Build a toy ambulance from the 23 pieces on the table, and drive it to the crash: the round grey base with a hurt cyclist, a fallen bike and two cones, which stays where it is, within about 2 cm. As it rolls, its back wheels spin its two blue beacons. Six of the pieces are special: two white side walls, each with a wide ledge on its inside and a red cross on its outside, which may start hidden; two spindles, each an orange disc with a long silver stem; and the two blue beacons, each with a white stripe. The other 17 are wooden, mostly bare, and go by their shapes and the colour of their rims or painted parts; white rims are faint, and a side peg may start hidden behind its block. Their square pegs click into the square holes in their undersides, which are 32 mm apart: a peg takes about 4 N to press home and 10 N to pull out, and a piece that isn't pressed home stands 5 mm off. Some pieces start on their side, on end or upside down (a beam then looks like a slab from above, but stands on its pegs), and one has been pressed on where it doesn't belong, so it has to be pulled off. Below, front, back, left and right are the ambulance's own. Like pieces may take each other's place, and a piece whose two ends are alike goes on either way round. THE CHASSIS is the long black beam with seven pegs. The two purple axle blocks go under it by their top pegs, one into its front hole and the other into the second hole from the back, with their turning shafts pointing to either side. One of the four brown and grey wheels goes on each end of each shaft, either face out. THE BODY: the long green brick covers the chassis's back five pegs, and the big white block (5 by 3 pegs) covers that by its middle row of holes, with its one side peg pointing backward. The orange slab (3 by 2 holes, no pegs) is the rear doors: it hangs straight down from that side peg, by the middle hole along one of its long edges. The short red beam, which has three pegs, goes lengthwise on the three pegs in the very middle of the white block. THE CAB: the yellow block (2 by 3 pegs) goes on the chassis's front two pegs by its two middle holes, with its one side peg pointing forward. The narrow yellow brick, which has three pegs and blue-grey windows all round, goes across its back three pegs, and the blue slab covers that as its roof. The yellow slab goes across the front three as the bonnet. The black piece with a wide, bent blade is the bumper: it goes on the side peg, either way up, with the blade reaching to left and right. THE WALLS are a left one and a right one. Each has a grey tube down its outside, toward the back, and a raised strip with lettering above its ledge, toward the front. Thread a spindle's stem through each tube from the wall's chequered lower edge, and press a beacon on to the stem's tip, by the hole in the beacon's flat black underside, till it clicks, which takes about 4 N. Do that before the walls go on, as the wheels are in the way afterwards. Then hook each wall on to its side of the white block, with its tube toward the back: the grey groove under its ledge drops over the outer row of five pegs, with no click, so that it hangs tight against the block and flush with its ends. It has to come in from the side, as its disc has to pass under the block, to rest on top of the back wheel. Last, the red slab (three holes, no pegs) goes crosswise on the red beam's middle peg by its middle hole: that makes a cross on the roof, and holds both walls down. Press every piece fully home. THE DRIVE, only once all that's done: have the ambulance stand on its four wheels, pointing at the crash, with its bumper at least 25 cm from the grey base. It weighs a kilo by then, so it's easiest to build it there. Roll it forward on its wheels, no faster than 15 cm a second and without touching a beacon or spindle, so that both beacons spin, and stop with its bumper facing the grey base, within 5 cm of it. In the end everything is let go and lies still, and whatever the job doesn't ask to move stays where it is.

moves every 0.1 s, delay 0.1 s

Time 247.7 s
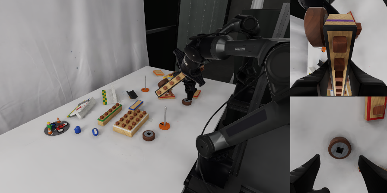C528 R562616462501600500506500600070 L546565420507564576557560444031

L521503498498505492490
L521504498498506493490
L519504498497505494490
L517504498497505495490
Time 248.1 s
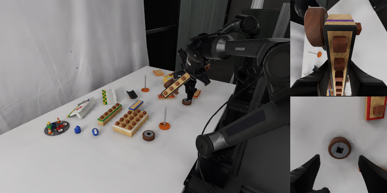C528 R562616462501600500507500600070 L551565419514564576558556441031

L516505498497505495490
L515505498497504494490
L515505498497504494490
L514505498497504495490
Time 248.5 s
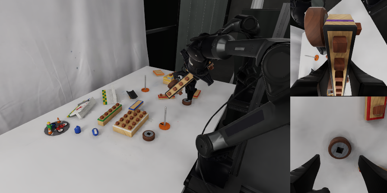C528 R562616462501600500507500600070 L554565419518564575558554439031

L511505498497503496490
L508505499498502497490
L506505499498502497490
L505505499498502497490
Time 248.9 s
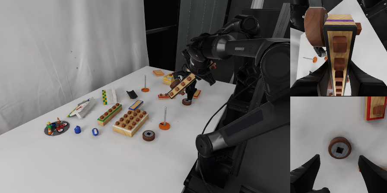C528 R562616462501600500507500600070 L556565419520564574558553438031

L505505499498501497490
L504506499497501498490
L503506499497501498490
L503506499497501498490
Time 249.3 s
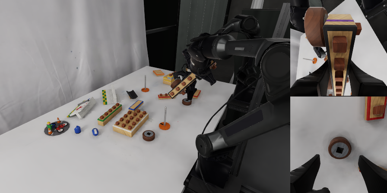C528 R562616462501600500507500600070 L556565419521564574558553438031

L502505499
L501503500
L500501500
hold
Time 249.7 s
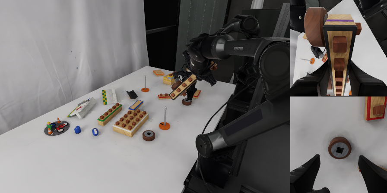C528 R562616462501600500507500600070 L557566419523565573558551436031

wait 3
R500507501
R499514502500501501500
R498519502
R498518502
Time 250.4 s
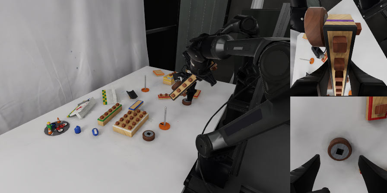C528 R562619462501600500507500600070 L557566419523565572558551436031

R498515501
R498509501
R499508501
R499507500
